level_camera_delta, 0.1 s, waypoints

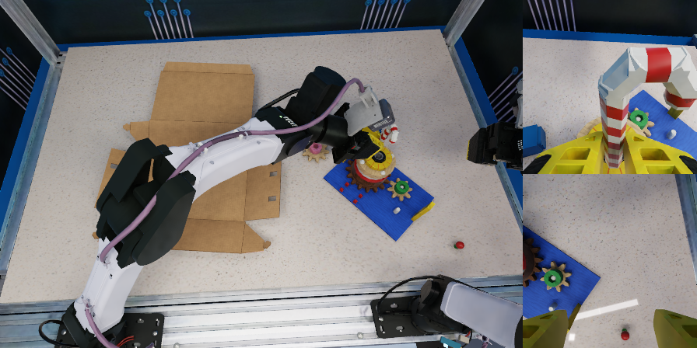R 407 508 269, 6 95 31, 98 0 -20, 54. L 221 552 327, 92 40 0, 3 -7 -100, 12. Camera 696, -1 91 42, 100 1 0

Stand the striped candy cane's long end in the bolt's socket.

R497497500502499499501 L512482501509506489493
